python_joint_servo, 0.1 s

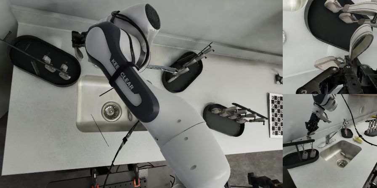R joints -16 39 30 -84 15 127 -6, 736 190 342, 8 52 -85, -8 86 51, 9. Camera 441 204 1018, 15 -36 -92, -4 -93 36
arm.servo_j([-0.287, 0.685, 0.529, -1.459, 0.259, 2.222, -0.103])
arm.gripper.move(0.009)

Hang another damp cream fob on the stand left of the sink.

arm.servo_j([-0.073, 0.963, 0.462, -1.011, 0.262, 2.089, 0.290])
arm.gripper.move(0.000)
